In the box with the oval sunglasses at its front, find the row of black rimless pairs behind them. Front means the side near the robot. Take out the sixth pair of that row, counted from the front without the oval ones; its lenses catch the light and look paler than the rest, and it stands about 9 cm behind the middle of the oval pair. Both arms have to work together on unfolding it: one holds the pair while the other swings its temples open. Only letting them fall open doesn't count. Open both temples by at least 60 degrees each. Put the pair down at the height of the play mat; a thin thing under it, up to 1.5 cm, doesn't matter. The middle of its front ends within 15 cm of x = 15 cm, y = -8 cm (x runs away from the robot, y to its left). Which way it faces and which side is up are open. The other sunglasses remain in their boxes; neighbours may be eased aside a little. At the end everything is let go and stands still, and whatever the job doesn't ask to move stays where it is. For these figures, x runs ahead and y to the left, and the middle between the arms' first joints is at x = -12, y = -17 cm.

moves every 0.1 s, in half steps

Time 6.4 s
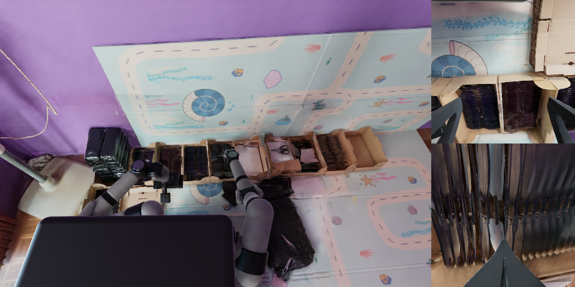C559 R515827418499598521490479597000e531739327 L440770351500600501400500498089e381713290

R503516484
R501514486
R499514486
R499514486
R501514486
R501514486
R499514488
R501512488
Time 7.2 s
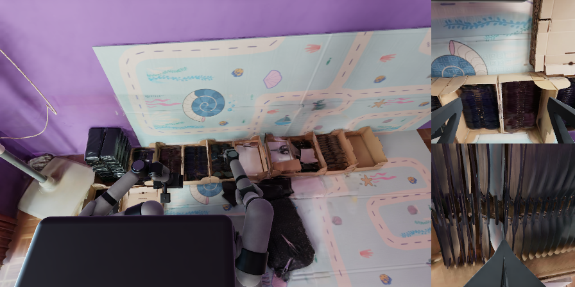C559 R515827418499598521490479597000e531739327 L440770351500600501400500498089e381713290

R501514486
R499512488
R499512488
R499512488
R499512488
R499512488
R499512488
R499506488
R497498488496500504500
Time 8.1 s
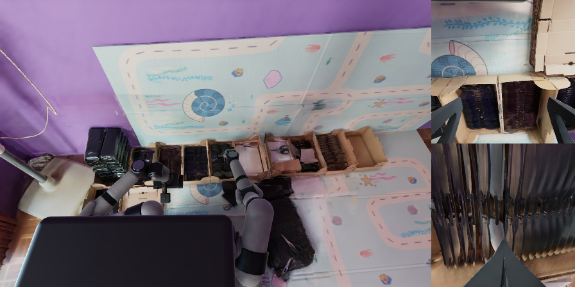C559 R514827418498598520490480597000e531739327 L440770351500600501400500498089e381713290

R497494486494500504500
R499488492
R502478506502502498514
R497476510504500500513
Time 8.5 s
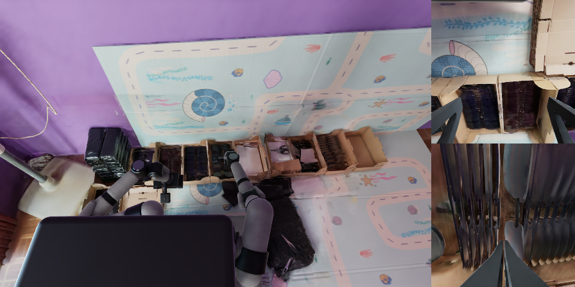C559 R515828414498599516491484598006e534742325 L440770351500600501400500498089e381713290

R497480512504500500512
R499486508
R500490506
R499488508
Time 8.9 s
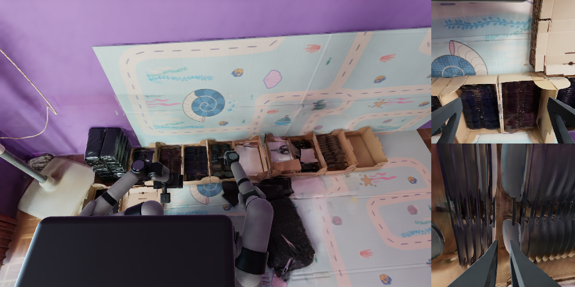C559 R514828414498599516491483598012e534742324 L440770351500600501400500498089e381713290

R499486512
R499484512
R497488510
R498492506
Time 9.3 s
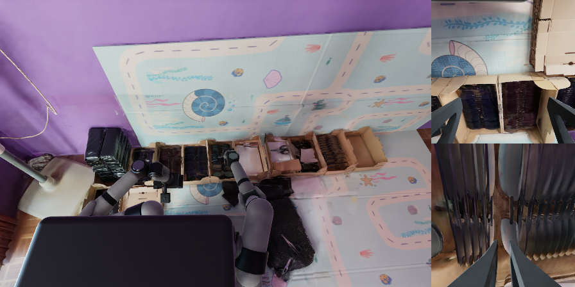C559 R514827414498599517491483598012e534742324 L440770351500600501400500498089e381713290

R500496504
R498496502
R498496504
R500498502
hold
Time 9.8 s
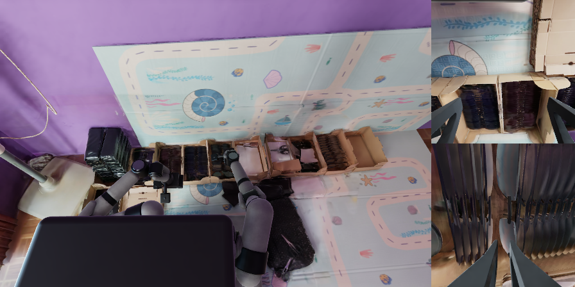C559 R514826415498598517491483598012e534742324 L440770351500600501400500498089e381713290

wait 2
R500500504504498500500
R499498508508498501500
R501498510510498501500
R499498510510498501500
R500506504
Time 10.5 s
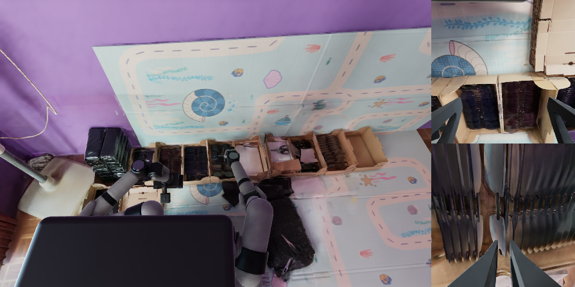C559 R514825417497597523490477597012e535742324 L440770351500600501400500498089e381713290

R500508502
R500508504
R502508504
R497498508
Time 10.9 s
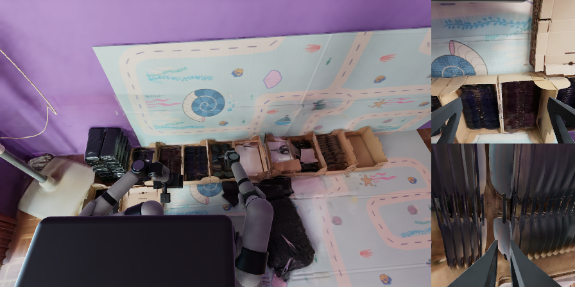C559 R515827417498597522490478597012e534742324 L440770351500600501400500498089e381713290

R497496508
R500498504
hold
hold
R500500506
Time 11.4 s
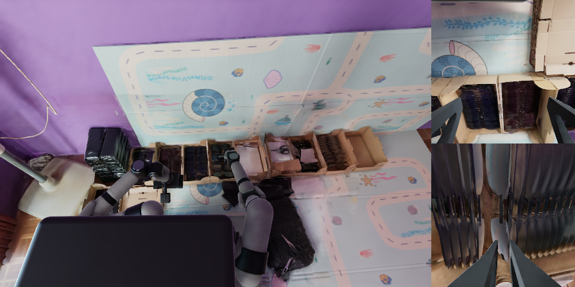C559 R515827417498597523490477597012e534741325 L440770351500600501400500498089e381713290

R499500508
R500502506
R498504504
R498508502
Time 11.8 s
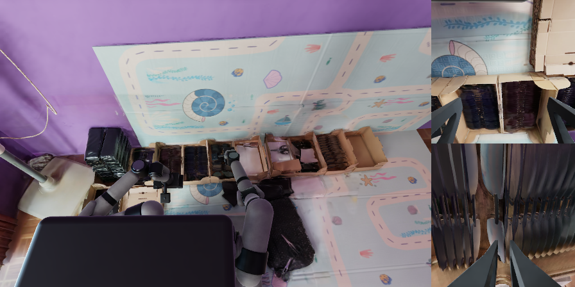C559 R515828418498597523490477597012e532740326 L440770351500600501400500498089e381713290

R498508500
R500508500
R498508500
R500506496
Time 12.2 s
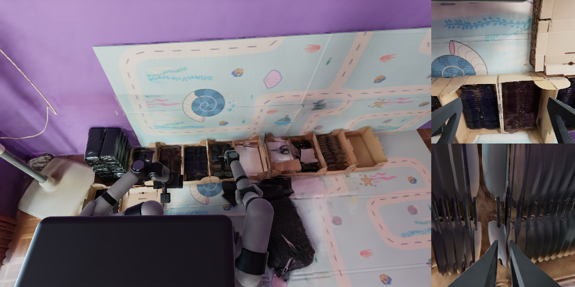C559 R515829418498597522490477597012e531739327 L440770351500600501400500498089e381713290

R500506494
R501504492
R497502490
R501504486
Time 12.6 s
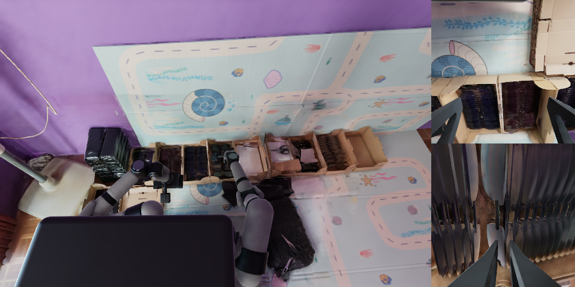C559 R514828418497597525489475596012e532741326 L440770351500600501400500498089e381713290

R505506482
R505508484
R505508488
R501506492
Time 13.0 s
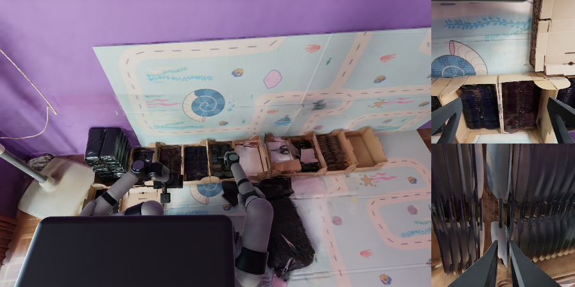C559 R514828417497597525489475596012e534742324 L440770351500600501400500498089e381713290

R501506492
R500506494
R500504494
R500502496
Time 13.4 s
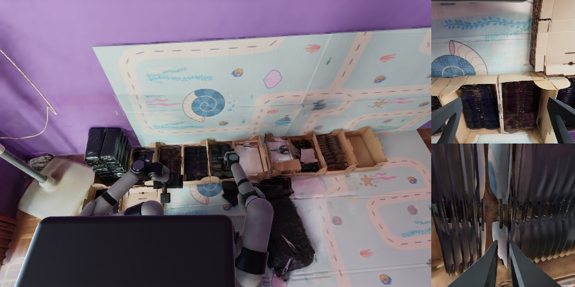C559 R514829417497597524489476596012e534742324 L440770351500600501400500498089e381713290

R500504496
hold
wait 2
R500500500
R500502498
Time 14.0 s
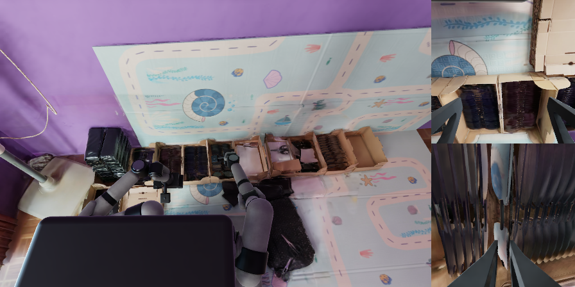C559 R514829416497597524489476597012e534743324 L440770351500600501400500498089e381713290

R502504494
R503506492
R502506494500500500488
R500504496500500500488
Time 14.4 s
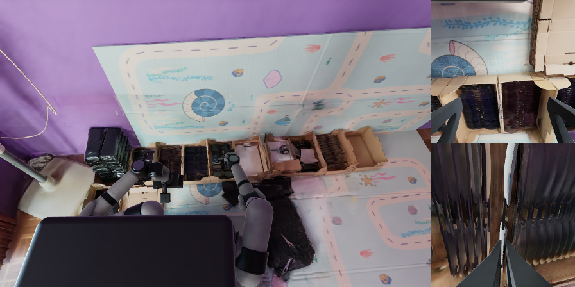C559 R515829416497597524489476596003e534743323 L440770351500600501400500498089e381713290

hold
hold
hold
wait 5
R500490498
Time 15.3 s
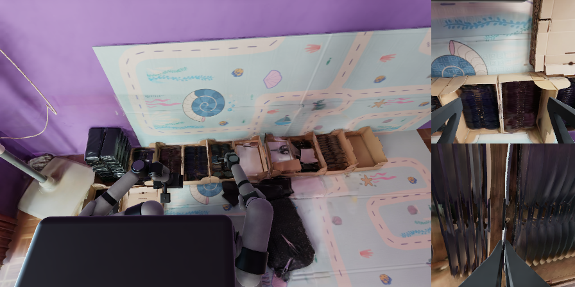C559 R514829415497597524489476596002e535744322 L440770351500600501400500498089e381713290

R500480496
R502460496 Le496470506
R506442500 Le495462508
R506428498504496502498 L494496504
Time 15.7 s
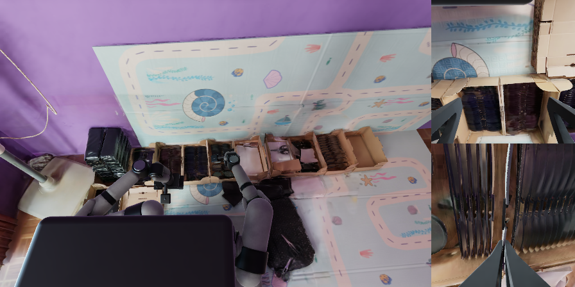C559 R514822414496597524489476596002e541746318 L440770350500600501400500499089e380710291

R507424493506492504498 L496498506
R507414485511484509498
R508406479515476513498 Le497460508
R504414472517470515498 Le497456510
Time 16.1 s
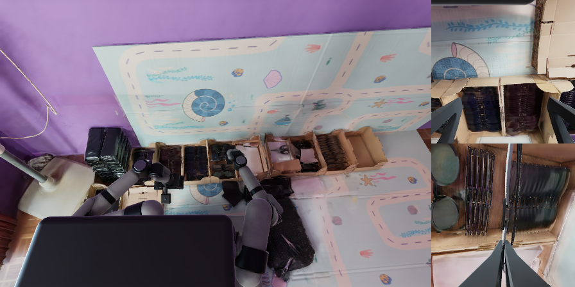C559 R513804410484594530479467592002e553747310 L441771350501600500400501498089e380707291

R504428470517472515498 L494494506
R497450468517472517498 L498496506
R487464467519472520498 L502504494
R483476465519472518498 L514504495499500482500e496470498
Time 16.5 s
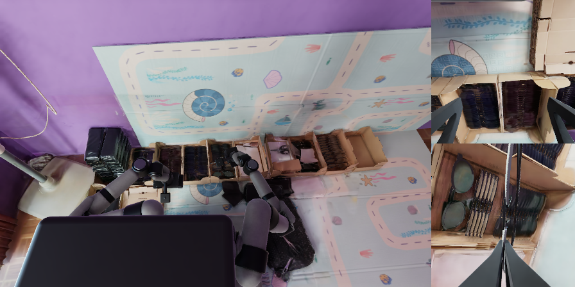C559 R510795402465587535466453582002e564747301 L441770351503600501400503498089e380704291

R481482462519472518498 L528504496499500466500e494468494
R479484464519470520498 L524500500501500462500
R481486466519472520498 L526500498501502462500
R479486466521472518498 L527504494499502462500
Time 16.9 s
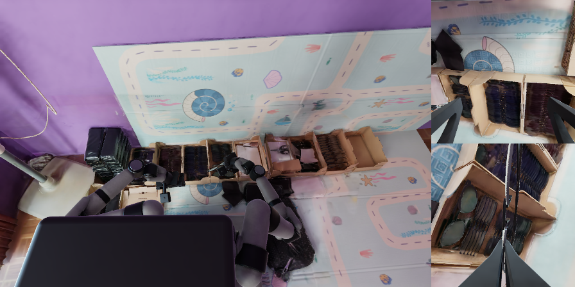C559 R505794394446576536458439567002e569746295 L447770351530595502405530498089e379701290

R479488464521472520498 L529506494497502460500
R477488464519472520498 L526504496499500460500
R481488466517472519498 L528504496499500460500
R483488467519472518498 L529504492497502460500
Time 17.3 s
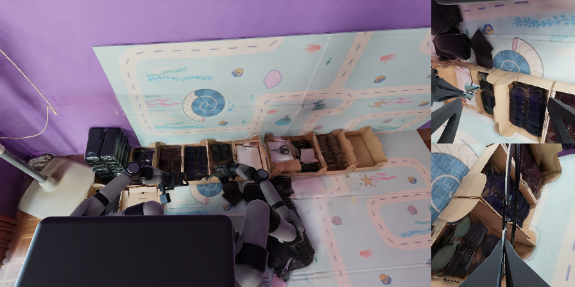C559 R499791385429563531456425549002e570746293 L453770351555583502417555498089e379706287

R482490469521474518498 L531504494497502460500
R482490469519474518498 L535500495499502458500
R481492466519472518498 L535500495499500458500e511556489
R476486468519472520498 L533500495499500458500e517562487
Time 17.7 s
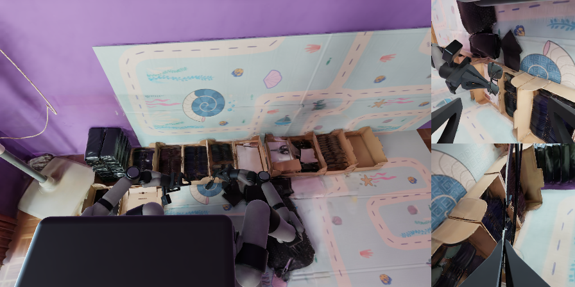C559 R495791376416550522458415531002e569747293 L459770351577564502436577499089e381717285

R474484470519472520498 L532500497499502458500
R476484470519472520498 L536498499499502456500
R476484470520472522498 L540498499499500456500
R474484470520472522498 L552500500501500458500
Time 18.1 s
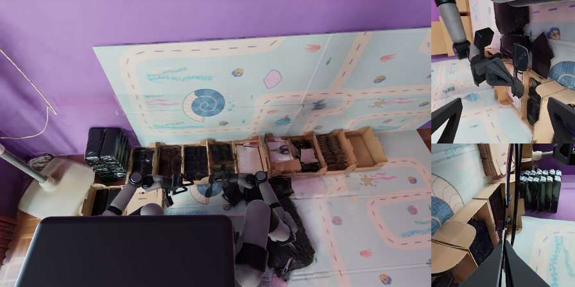C559 R490789367407536509465407511002e564751294 L465770351592540502460592499089e388733283

R472484470519474520499 L562504501501502460500
R478488478513482515499 L572506502500502474500
R487490487509488511499 L576510502499502486500
R494492498506494504499 L560508505
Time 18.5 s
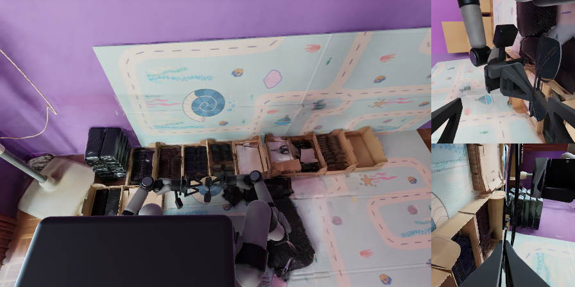C559 R487788362404527500473404500002e559754295 L478772351597525502475597498089e397745283

R498492504 L541506509
R498492506e505492508 L521500508
R500492506e505492508 L510502503
R500494506 L506500500
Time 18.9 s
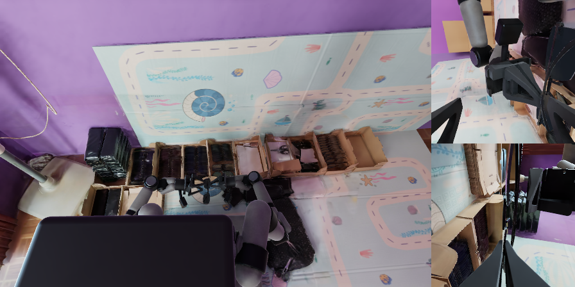C559 R485788361403525498475403501002e559754295 L481773353597524502476597499089e399747284

R507494511 L504500498
R503494508 L504500498
R502498504 L504500498
hold
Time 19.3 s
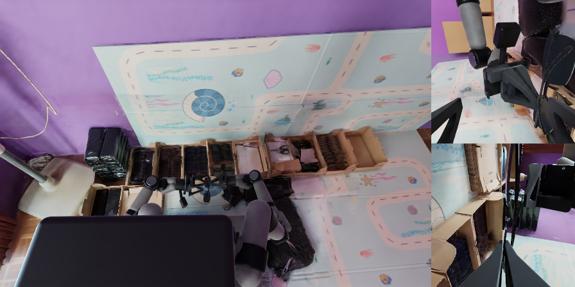C559 R486787362403526499474403500002e559753295 L482773352597525502475597499089e399747284

hold
hold
hold
L506504500
L512508503
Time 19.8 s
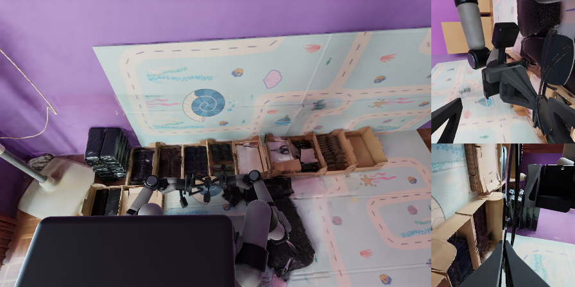C559 R486787362403526499474403500002e559753295 L482774352597525502475597499089e400747285

L516508503
L516506503
L514506503
L514508503
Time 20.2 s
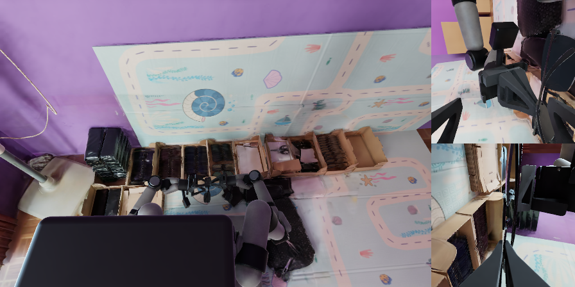C559 R486787362403526499474403500002e559753295 L485775353597525502475597499089e402748285

L510504503
L504500502
hold
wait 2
L506502502
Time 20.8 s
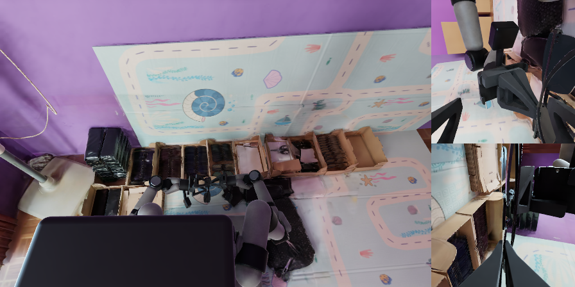C559 R486787362403526499474403500002e559753295 L486775353597525502475597499089e403749286

L512502505
L516500503
L514496503
L512488503
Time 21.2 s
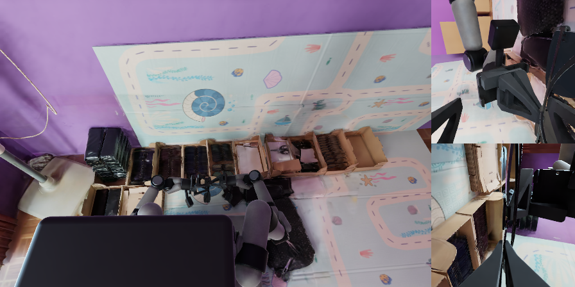C559 R486787362403526499474403500002e559753295 L488776354597525502475597499089e404749286

L510480501
L504470498
L496462498
L490456499
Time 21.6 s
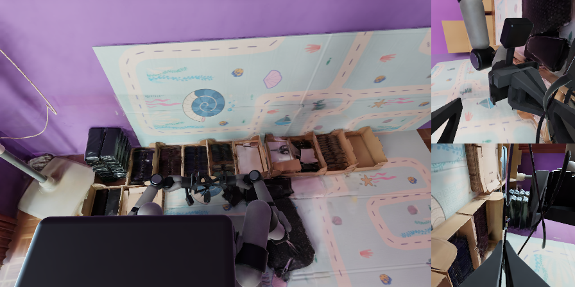C559 R486787362403526499474403500002e559753295 L489770354597525502475597499089e401747287

L486450499
L484448495
L483448493
L484462477
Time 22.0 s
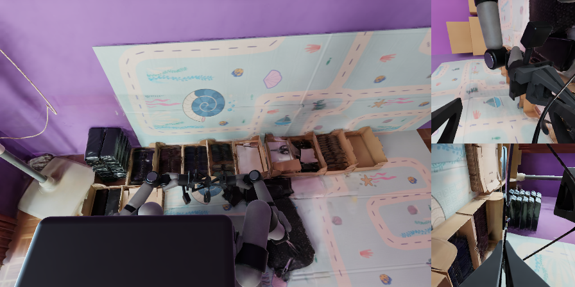C559 R486787362403526499474403500002e559753295 L486760353597525502475597499089e395741287

L487476461
L494492443
L497500438
L500498452
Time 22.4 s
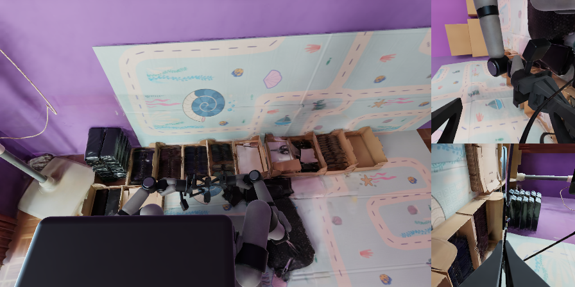C559 R486787362403526499474403500002e559753295 L485758344596526502474596500089e390737281

L501498466
L500498498
L501498518
L500498550
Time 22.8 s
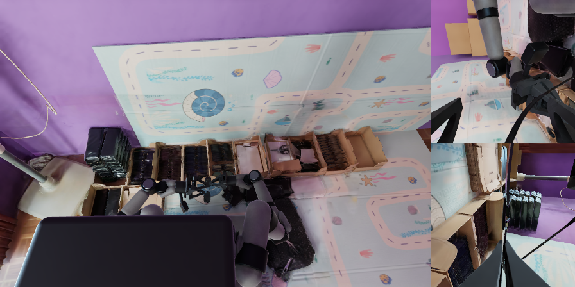C559 R486787362403526499474403500002e559753295 L485759345597526502474597499089e390737281

L502494570
L502492578
L504488571
L505492561
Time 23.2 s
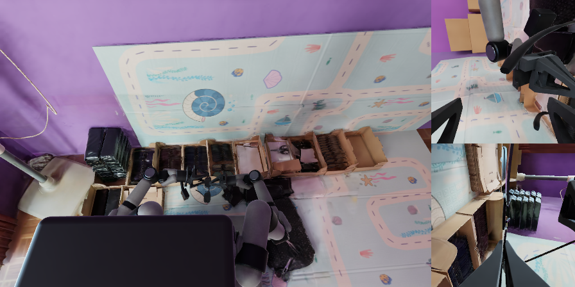C559 R486787362403526499474403500002e559753295 L485758359597525502475597498089e395739292

L505494559
L504494544
L503496532
L503498512
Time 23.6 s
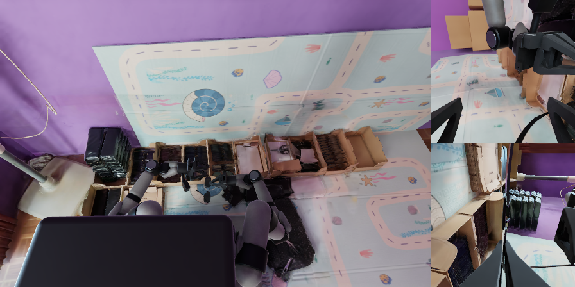C559 R486787362403526499474403500002e559753295 L485758368597525503475597499089e399739299

hold
L502498494
L502500494
L502500494
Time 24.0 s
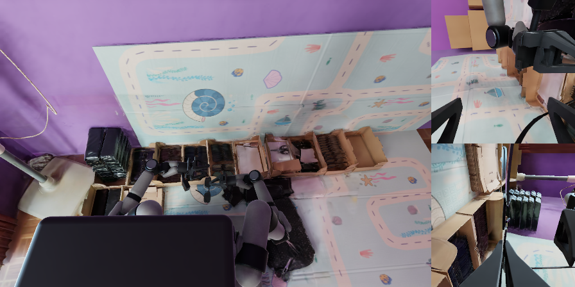C559 R486787362403526499474403500002e559753295 L485758368597525503475597499089e399739299

L502500496
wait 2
L491496485
L480490472500500502500
R494512500499500486499 L446488476499500512500
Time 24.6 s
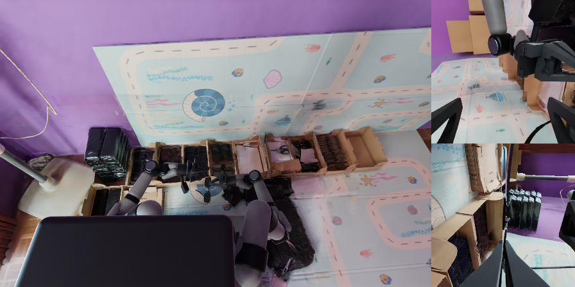C559 R486788362404527499473404500002e559753295 L483757363597526500474597500089e396736297

R488524499498500472499 L414486491498498522500
R486530499499498464499 L402484496502498528500
R488528499501498462499e525472516 L406480495502498526500
R490528501501498460499e524470520 L436488495500500520500
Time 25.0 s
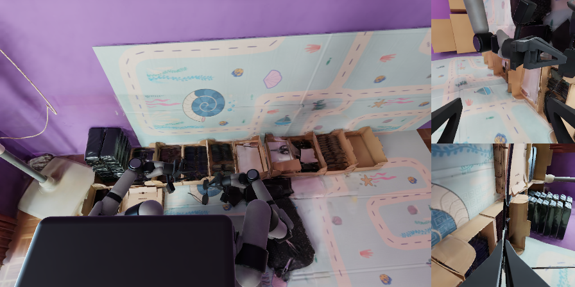C559 R483794362412547498453412501002e561751297 L468754362592539501461592499089e386724294

R492526501501498460499 L462494499501500514500
R492528503501500460499 L486492503502500506500
R488526499501498462499 L492496503
R488526499501498462499 L496496504
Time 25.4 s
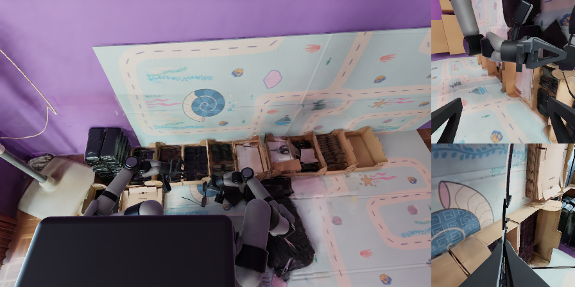C559 R481802361431572497428431501002e563747301 L464754361590545501455590499089e384719293

R488526503501498462499 L498496502
R486524503501498462499 L498496504
R484522503501500462499 L498496504
R486524503499500462499 L498498504
